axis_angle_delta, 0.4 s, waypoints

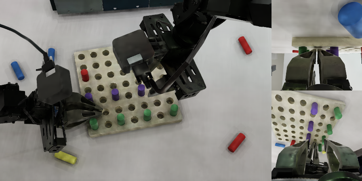R 294 -16 88, -12 38 -92, -92 -39 -5, 31. L 264 83 28, 16 -81 -56, 98 19 0, 2. Camera -1 5 702, 42 0 -91, 0 -100 0

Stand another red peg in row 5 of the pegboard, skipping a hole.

right position: -5.0 -9.2 -0.4; rotation: -0.76 -0.52 0.39 29.2; gripper: 3.1
left position: -0.3 0.3 -0.8; rotation: 0.71 0.68 0.16 1.8; gripper: 0.2
